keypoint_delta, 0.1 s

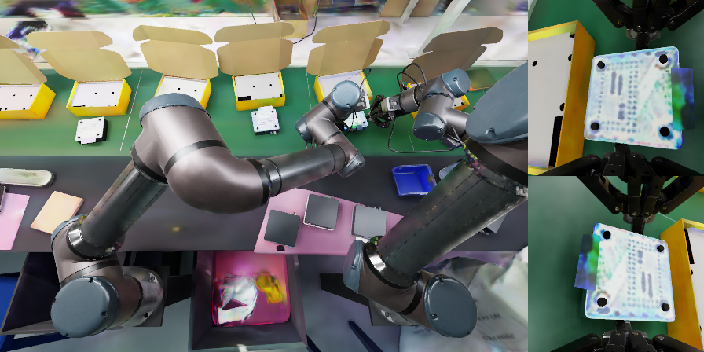R 413 722 560, -36 88 31, -17 -39 91, 0. L 289 722 556, 23 88 43, 17 39 -90, 0. Camera 750, 0 92 39, 100 0 0

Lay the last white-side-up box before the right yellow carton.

R503506502499498504501501496 L507509500501498503502501495
